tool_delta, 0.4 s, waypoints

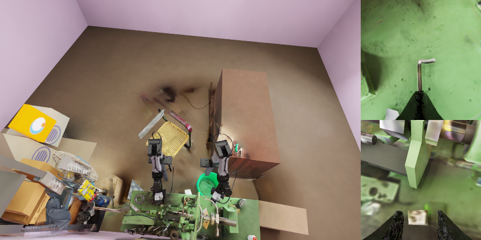R -149 1427 129, 13 58 -80, -99 -1 -17, 33. L 254 1443 144, -40 66 -63, -85 -1 53, 4. Camera 1470, 0 85 52, 100 0 0

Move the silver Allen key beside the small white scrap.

R499499506500499500501 L495503504500499499496
